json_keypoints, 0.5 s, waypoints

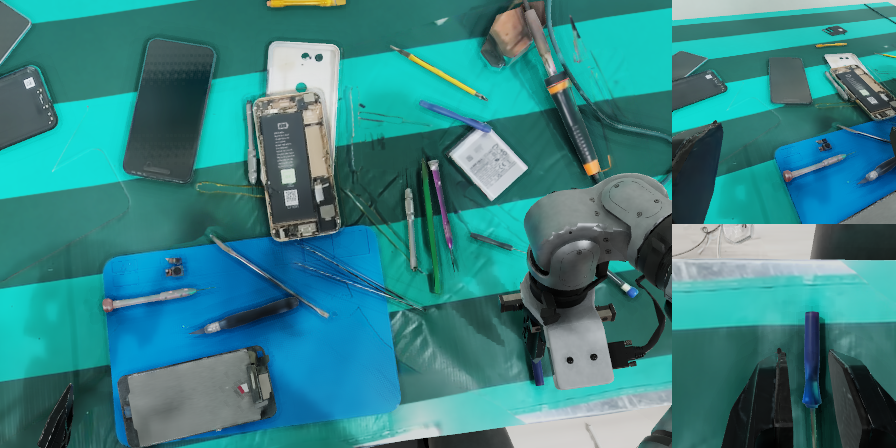R 130 -188 41, -55 -3 -83, -1 100 -3, 19. L 166 272 180, 88 -40 -24, -40 -92 7, 80. Camera 148 17 859, 16 -2 -99, -14 -99 0
{"right": {"points": [195.7, -184.3, 140.9, 130.0, -207.9, 41.3, 129.5, -168.7, 40.1]}, "left": {"points": [60.4, 320.5, 209.1, 146.7, 226.7, 183.7, 186.3, 318.1, 177.1]}}

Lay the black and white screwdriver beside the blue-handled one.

{"right": {"points": [188.4, -173.8, 173.8, 152.8, -222.2, 68.0, 145.0, -183.5, 60.5]}, "left": {"points": [60.3, 320.5, 209.1, 146.6, 226.6, 183.8, 186.3, 318.0, 177.1]}}
